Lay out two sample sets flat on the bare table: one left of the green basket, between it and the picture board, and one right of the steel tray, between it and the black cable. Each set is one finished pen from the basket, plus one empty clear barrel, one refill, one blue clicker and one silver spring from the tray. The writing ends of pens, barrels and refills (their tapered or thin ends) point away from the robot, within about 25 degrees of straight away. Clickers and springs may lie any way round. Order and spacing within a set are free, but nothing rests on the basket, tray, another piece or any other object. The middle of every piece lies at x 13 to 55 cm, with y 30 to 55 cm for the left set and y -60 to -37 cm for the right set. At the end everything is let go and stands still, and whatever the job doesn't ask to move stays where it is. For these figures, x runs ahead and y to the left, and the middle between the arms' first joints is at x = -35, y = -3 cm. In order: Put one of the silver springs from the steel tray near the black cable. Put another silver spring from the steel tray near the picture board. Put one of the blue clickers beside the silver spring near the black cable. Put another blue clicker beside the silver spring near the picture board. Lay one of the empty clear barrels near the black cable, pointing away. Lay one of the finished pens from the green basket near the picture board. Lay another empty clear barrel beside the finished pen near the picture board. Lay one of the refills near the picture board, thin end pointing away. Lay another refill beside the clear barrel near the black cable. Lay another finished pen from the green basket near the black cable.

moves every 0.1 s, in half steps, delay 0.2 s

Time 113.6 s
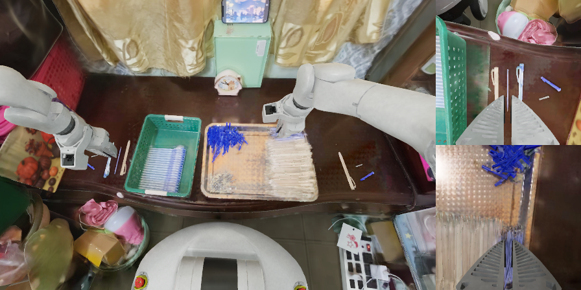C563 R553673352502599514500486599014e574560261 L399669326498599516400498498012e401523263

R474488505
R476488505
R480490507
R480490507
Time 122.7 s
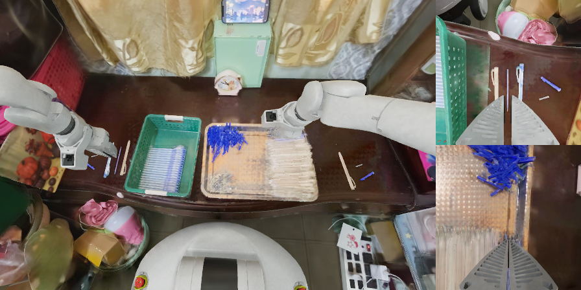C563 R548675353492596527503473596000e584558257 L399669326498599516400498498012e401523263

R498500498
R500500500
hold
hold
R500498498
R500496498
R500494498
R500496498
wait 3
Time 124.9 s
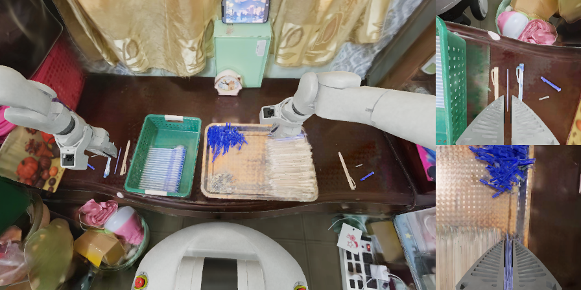C563 R548672352496598521503479598015e580557259 L399669326498599516400498498012e401523263

R488498497494502494500
R486502497494500496500
R486502497494500496500
R488504497
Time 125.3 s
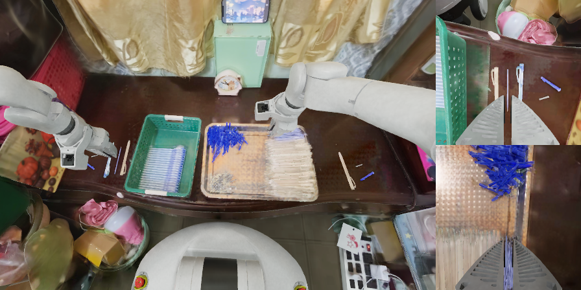C563 R546671352501599517503483599015e574557262 L399669326498599516400498498012e401523263

R492504498
R498504500
R498504500
R498504498
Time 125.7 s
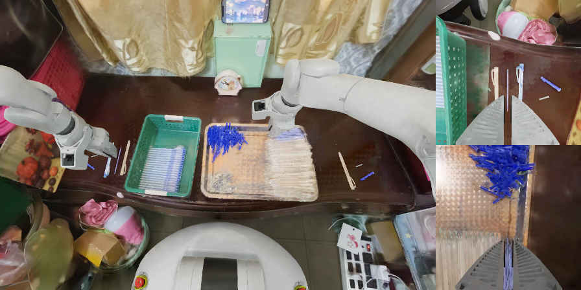C563 R545670352502599515503485599015e571558263 L399669326498599516400498498012e401523263

R498504498
hold
hold
hold
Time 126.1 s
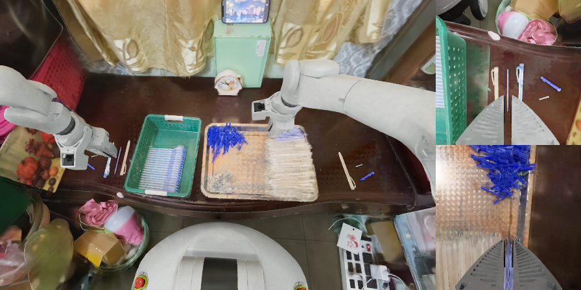C563 R544671351502599514503486599015e571558263 L399669326498599516400498498012e401523263

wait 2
R496502502500500500494
R492504502500500500494
R488506501
R490504499
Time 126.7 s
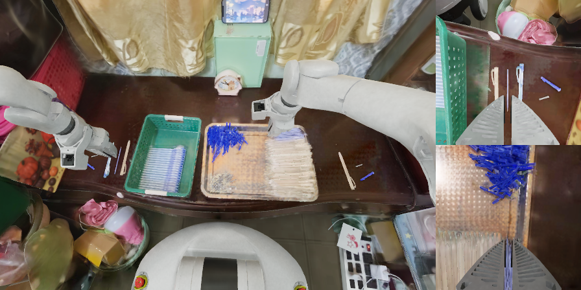C563 R544671352502599515503485599009e570558263 L399669326498599516400498498012e401523263

R490506497
R488506499
R490506499
R494508496
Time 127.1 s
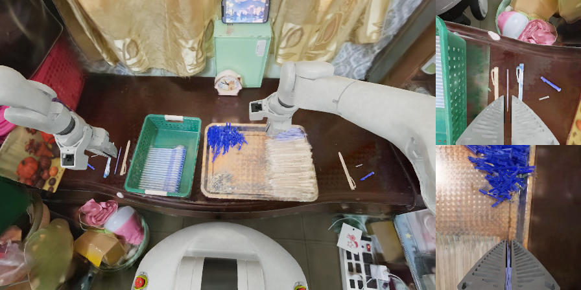C563 R543672352502599515503485599007e569559263 L399669326498599516400498498012e401523263

R498512496
R498512498
R498512500
R496510500
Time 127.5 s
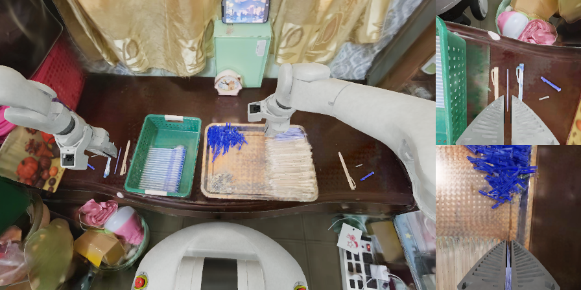C563 R542673352502599515503485599007e568561263 L399669326498599516400498498012e401523263

R496510500
R498508500
R498506498
R498504498
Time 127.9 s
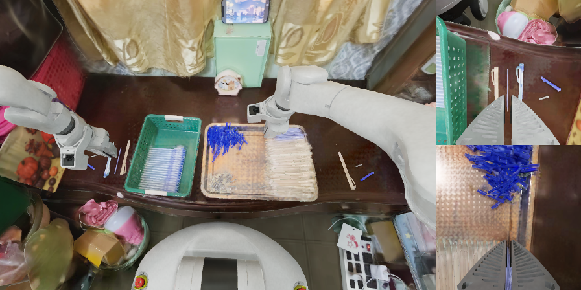C563 R542676352502599515503485599007e566563263 L399669326498599516400498498012e401523263

hold
R500500500
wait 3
R500500500500500500495
R500500500500500500495
hold
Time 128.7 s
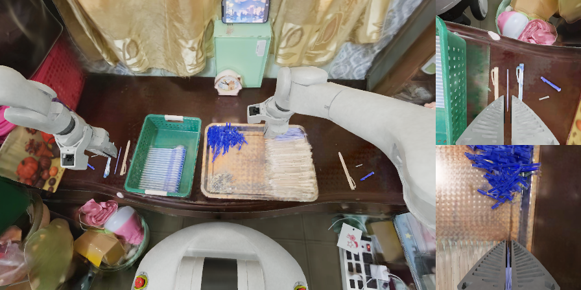C563 R542676352502599515503485599004e566563263 L399669326498599516400498498012e401523263

hold
hold
R498498500
R494494500
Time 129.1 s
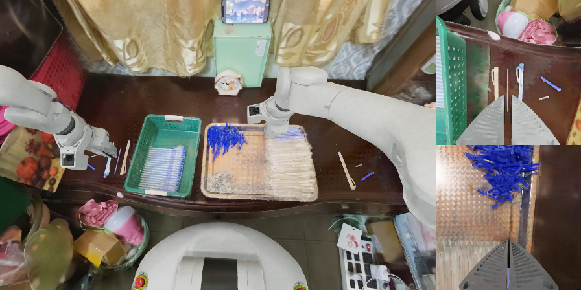C563 R542676352502599515503485599000e566563263 L399669326498599516400498498012e401523263

R486488499
R478480499
R474462499
R474446495
R484460499
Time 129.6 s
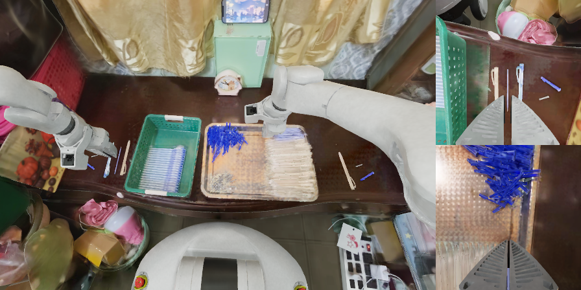C563 R539674352502599514502485599000e566561263 L399669326498599516400498498012e401523263

R496480502
R500494498
R500496498
R500496500
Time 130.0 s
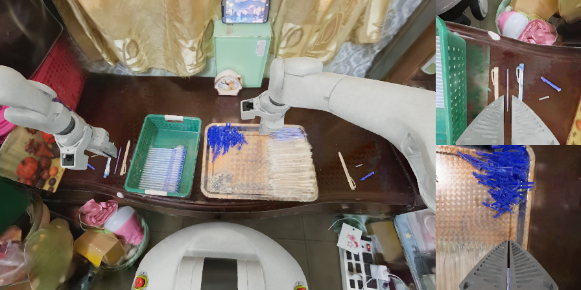C563 R536669351502599515502485599000e567557264 L399669326498599516400498498012e401523263

R500496500
hold
hold
hold
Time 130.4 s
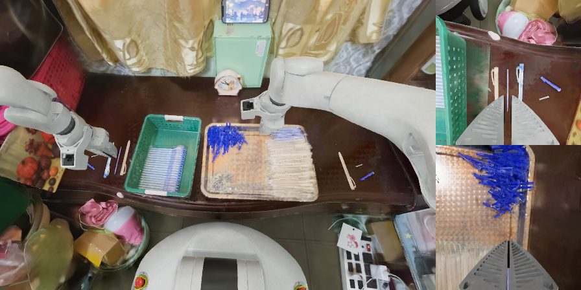C563 R536668351502599515503485599000e567557264 L399669326498599516400498498012e401523263

hold
R502488500500502500500 L506488502500494500500
R504476500 L510478503500490500500
R524468493500516502500 L529452510502476498500
R541464486498528504500 L543432516502462498500
R573470480498546506500 L558424527502446498533
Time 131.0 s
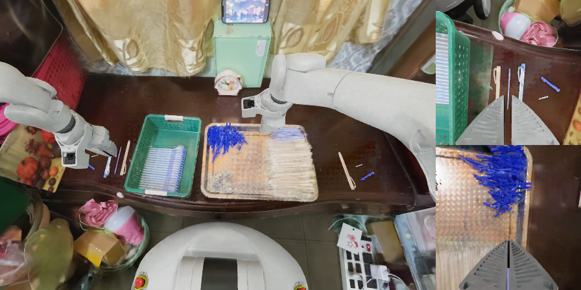C563 R537666350502599514506486599000e569555264 L401667326497599515400498491012e401521262

R591480473500558506500 L566426532502438498533
R608492464498566506500 L570448534502434500518
R610498462496568506500 L568466532502434500500
R614504462496568506500 L568486528502434500500
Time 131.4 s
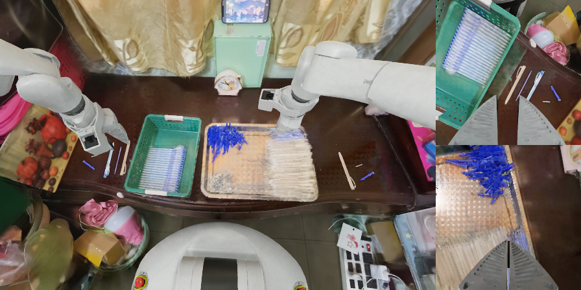C563 R550661346501599513539488591000e578551261 L414653330493599513412500453042e402515261

R614510454496568508500 L567498524502434500500
R616512452496570508500 L567504522500432500500
R617516450494570506500 L565506520498432500500
R615534450492566506500 L561514521500436500500
